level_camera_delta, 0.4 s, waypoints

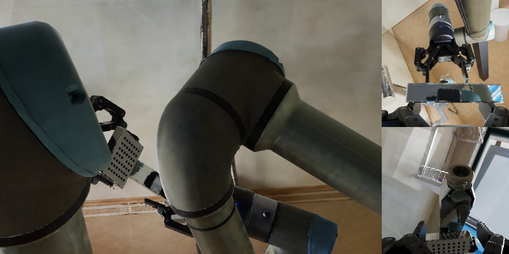R -64 870 611, -94 -13 31, -33 34 -88, 75. L -118 821 616, 64 77 1, -42 36 -83, 82. Camera 1167, 0 76 64, 100 0 0

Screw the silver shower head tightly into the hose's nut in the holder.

R535464482498502498501 L500500500500500500460
